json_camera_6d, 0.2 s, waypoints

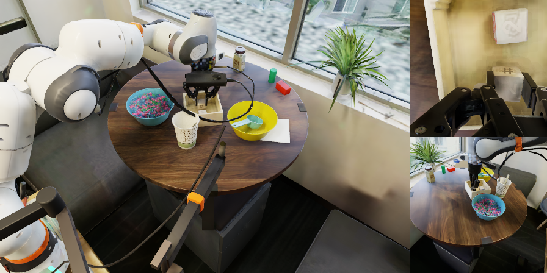R -15 -131 1109, -3 69 72, -100 3 -6, 30. Camera 755, 1 -69 -73
{"arm": {"position": [-0.015, -0.131, 1.109], "rotation": [0.066, 0.721, -0.690, -0.998, 0.030, -0.064], "gripper": 0.030}}

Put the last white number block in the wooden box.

{"arm": {"position": [-0.015, -0.128, 1.112], "rotation": [0.065, 0.728, -0.682, -0.998, 0.042, -0.051], "gripper": 0.043}}
